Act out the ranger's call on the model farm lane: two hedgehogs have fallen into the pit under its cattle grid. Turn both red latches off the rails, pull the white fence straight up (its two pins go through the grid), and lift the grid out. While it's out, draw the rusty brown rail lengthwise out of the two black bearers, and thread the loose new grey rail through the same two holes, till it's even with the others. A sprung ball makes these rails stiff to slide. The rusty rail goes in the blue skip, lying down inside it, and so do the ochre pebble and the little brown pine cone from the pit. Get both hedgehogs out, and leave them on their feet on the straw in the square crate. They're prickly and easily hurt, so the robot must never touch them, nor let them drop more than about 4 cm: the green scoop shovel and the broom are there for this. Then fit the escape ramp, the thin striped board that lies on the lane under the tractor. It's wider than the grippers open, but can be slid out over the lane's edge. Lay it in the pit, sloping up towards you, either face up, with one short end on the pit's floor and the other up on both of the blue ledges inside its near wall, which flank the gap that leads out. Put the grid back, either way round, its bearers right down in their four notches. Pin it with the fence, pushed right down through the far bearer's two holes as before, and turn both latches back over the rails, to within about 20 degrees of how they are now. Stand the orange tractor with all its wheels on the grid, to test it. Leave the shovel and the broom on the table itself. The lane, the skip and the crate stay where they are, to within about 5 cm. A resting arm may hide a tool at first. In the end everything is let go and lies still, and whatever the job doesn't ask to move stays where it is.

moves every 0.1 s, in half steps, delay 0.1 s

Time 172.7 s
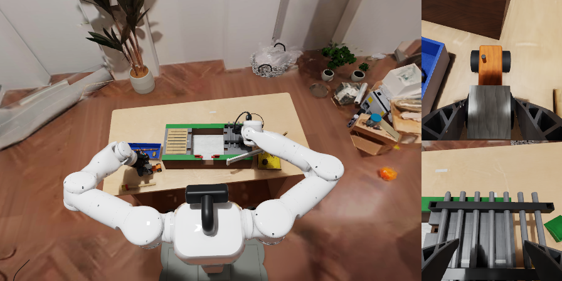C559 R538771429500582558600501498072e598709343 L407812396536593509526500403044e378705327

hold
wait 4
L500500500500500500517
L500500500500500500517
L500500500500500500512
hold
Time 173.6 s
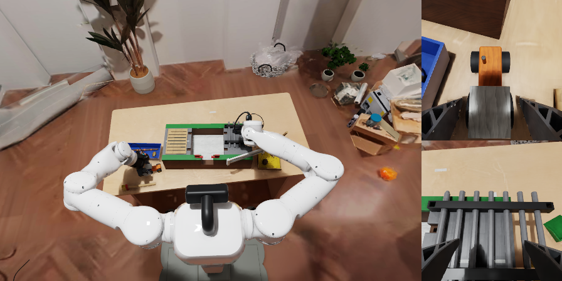C559 R538771429501582558600500498072e598709343 L407812396536593509526500403059e378705327

hold
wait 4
L498492499
L494486498
L488468498
L483454499
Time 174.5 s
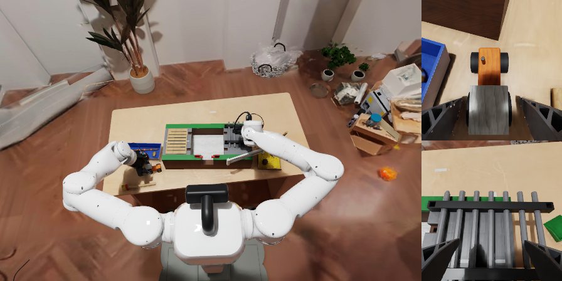C559 R538771429501582558600500498072e598709343 L407810396536593509525499403059e378705325

L489438507502490501500
L495428512502482501500
L513422522503476500500
L521424528503470500500
L529424530502468501500
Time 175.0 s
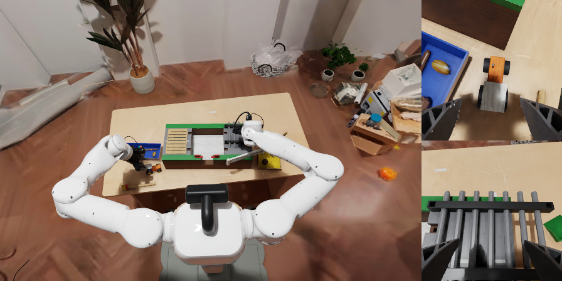C559 R538771429501582558600500498072e598709343 L406795398533593513540499408059e375701319

L531426532500464500500
L532426533501466498500
L531426532502466501500
L535436535502464501500
L541444538502466501500e507500522
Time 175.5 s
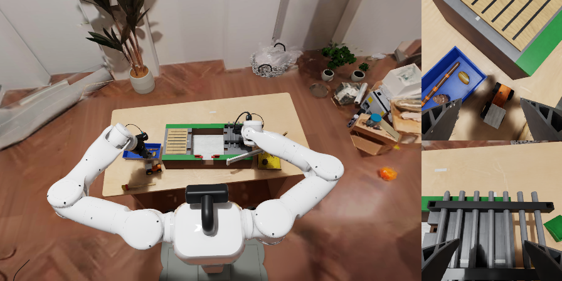C559 R538771429501582558600500498072e598709343 L413777405526594522569498428059e375698318

L547464540499468502500
L555480547500468500500
L532492527499482502500
L526494528499482504500
L540498542500470503500
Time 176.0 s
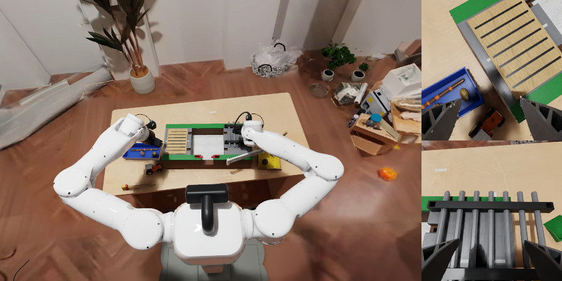C559 R538771429501582558600500498072e598709343 L423771415519594528586498449059e380694327

L538500530499482502500
L538500532499482502500e536466544
L543500545499470502500e551456557
L531494534500480506500
L528496532500482503500
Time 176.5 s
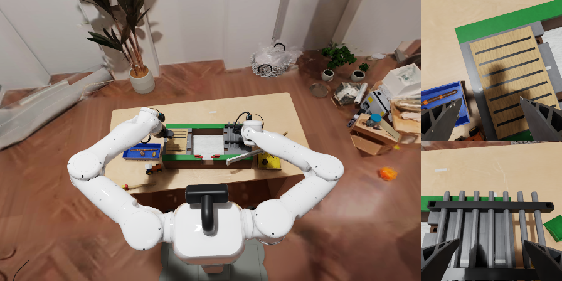C559 R538771429501582558600500498072e598709343 L434771424511595530595498470059e389689340

L531500534499476502500
L535500533500480503500
L518502518500490503500
L514502515499492502500e527484518
L514500517500488500500e531482519
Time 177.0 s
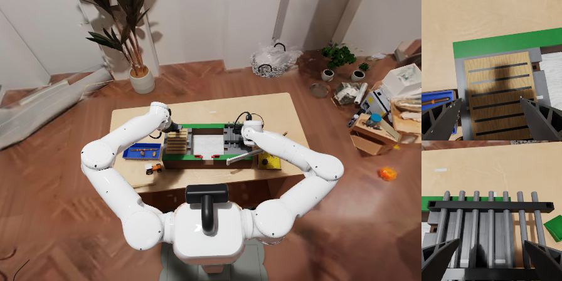C559 R538771429501582558600500498072e598709343 L441771431505595531599499486059e398686348

L516496519502490501500
L511498515499492502500
L511500512499492502500
L509500508
L508500506500496500500
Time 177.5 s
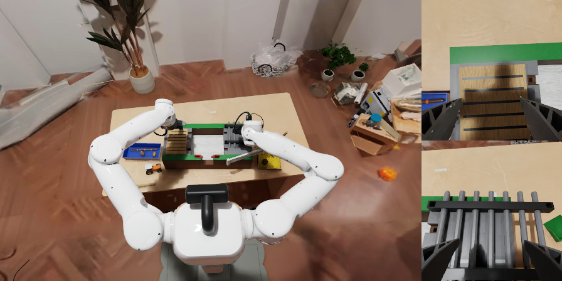C559 R538771429501582558600500498072e598709343 L444771435502595531600500494059e404684352

L508500509500494500500
L509500511500494500500
L508500506
L503498503
hold
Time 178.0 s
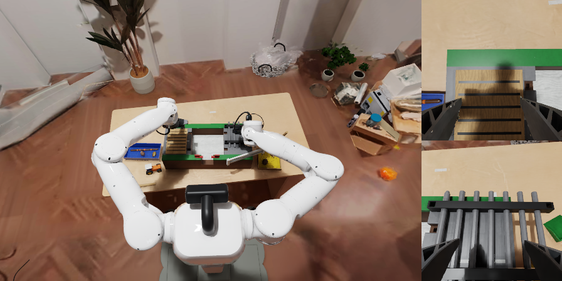C559 R538771429501582558600500498072e598709343 L446771437501595531600500498059e407684354

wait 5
L501506508500498500491
L500514516500498500491
L500532531500500500494
L498542546
L498550546
